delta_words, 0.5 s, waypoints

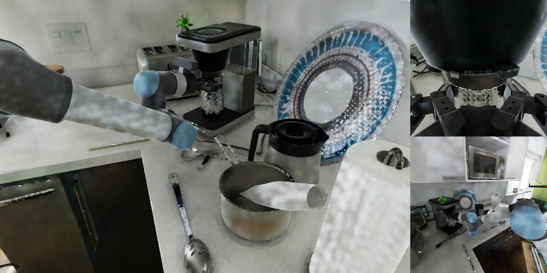R 14 366 963, 68 26 68, 71 0 -70, 71. Camera 534, -1 52 85, 100 3 0

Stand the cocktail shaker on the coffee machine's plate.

R left 1 down 2 away 2 tipaway 0 close 35
